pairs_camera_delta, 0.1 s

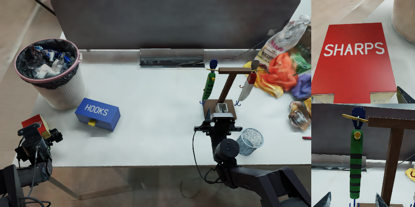R 229 28 811, 2 -86 50, 100 1 -1, 44. L -486 141 878, -52 -34 79, 82 -47 33, 87. Camera 867, 1 -57 -82

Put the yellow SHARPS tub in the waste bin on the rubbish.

R: position x=+0 y=+0 z=+0 grip=+1 | L: position x=-7 y=-7 z=+9 rotation rx=+0.4 ry=-0.3 rz=+0.4 grip=+1
